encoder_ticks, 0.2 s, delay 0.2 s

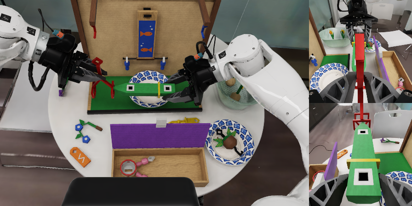R joints -32 -35 30 -87 41 17 67, 437 -99 223, 3 85 -52, 100 -5 -2, 35. L joints -17 -34 29 -85 -74 1 -59, 444 80 292, -4 -87 -49, -100 3 1, 6. Camera 3 -3 847, 53 -8 -84, -6 -100 6
1690,1644,2394,1063,2516,2243,2810,35,1858,1656,2375,1084,1208,2057,1379,6

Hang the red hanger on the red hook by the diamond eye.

1694,1609,2387,1048,2512,2276,2777,0,1858,1655,2375,1084,1208,2057,1378,0
